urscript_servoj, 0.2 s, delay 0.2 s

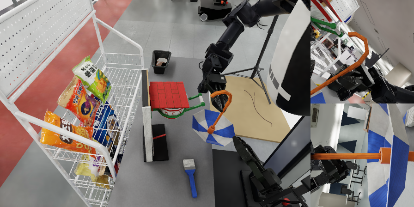R joints -32 -58 73 -112 150 23 -37, 240 36 196, -17 97 -18, -96 -21 -20, 8. L joints -30 83 -95 -100 -33 -52 60, 211 187 211, 49 -86 14, -58 -44 -68, 31. Camera 433 588 763, 9 -69 -71, -99 -13 -1
servoj([-0.5613, -1.0130, 1.2739, -1.9533, 2.6177, 0.4028, -0.6427]) # right
rq_move(232) # right
servoj([-0.5290, 1.4457, -1.6652, -1.7528, -0.5674, -0.9035, 1.0488]) # left
rq_move(170) # left

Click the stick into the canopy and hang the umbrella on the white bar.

servoj([-0.6297, -0.9548, 1.2443, -1.8981, 2.5479, 0.3538, -0.7040]) # right
rq_move(255) # right
rq_move(168) # left
